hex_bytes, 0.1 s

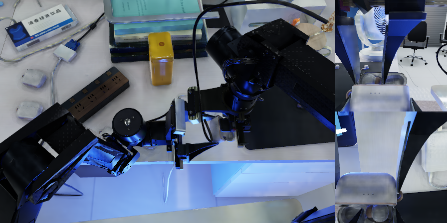R 145 557 250, -2 100 -2, -1 2 100, 29. L 115 583 236, 99 -11 1, 1 -2 -100, 59. Camera 688, 2 90 44, 100 -3 0

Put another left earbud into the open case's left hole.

7E47FF7CE800800800AF8800800800800800800C97
